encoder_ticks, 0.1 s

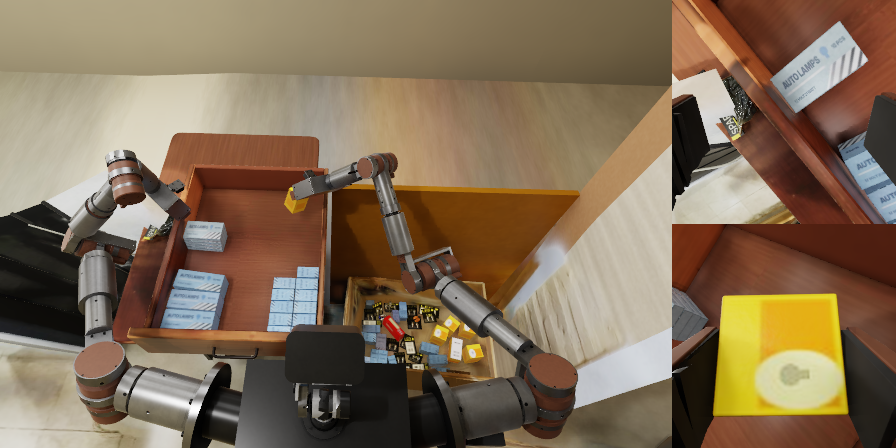R joints -27 107 92 -59 20 90 0, 587 96 151, 26 62 -74, 57 -72 -41, 48. L joints -157 -52 121 -118 -71 131 -28, 479 423 226, 30 -1 -95, -62 -76 -18, 72. Camera -147 -5 1121, 54 0 -84, 2 -100 2
1744,3268,3092,1374,2274,3071,2048,48,260,1452,3430,708,1244,3533,1726,72

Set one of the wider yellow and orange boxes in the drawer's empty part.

1772,3281,3085,1468,2248,3012,1931,46,260,1452,3430,708,1244,3533,1726,71
